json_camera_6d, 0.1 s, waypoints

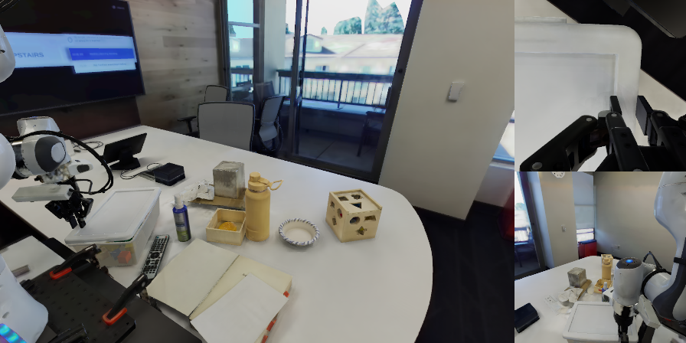R -580 170 807, 3 91 42, -100 5 -5, 22. Camera 643, -1 -90 -44
{"arm": {"position": [-0.580, 0.170, 0.807], "rotation": [0.067, 0.419, -0.905, -0.997, 0.055, -0.048], "gripper": 0.022}}

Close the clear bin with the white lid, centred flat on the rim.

{"arm": {"position": [-0.579, 0.176, 0.813], "rotation": [0.076, 0.427, -0.901, -0.997, 0.062, -0.055], "gripper": 0.000}}
